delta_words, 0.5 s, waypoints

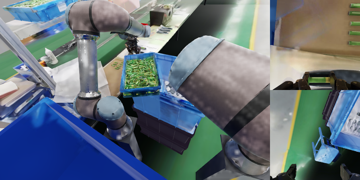R 561 265 502, 11 89 44, -96 -2 27, 88. L -90 622 1005, 0 100 0, -86 0 51, 44. Camera 670, -10 73 68, 99 14 0

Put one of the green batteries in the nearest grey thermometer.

L left 1 down 2 near 1 open 14
